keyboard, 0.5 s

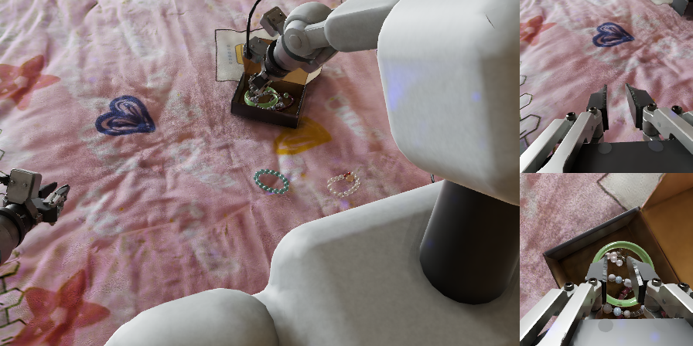R -17 989 855, -31 91 29, 68 0 73, 24. L -365 887 542, 15 62 77, 98 0 -20, 19. Camera 1021, -1 84 54, 100 1 0

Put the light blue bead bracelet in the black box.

R> d3 r40 s4 L> z2
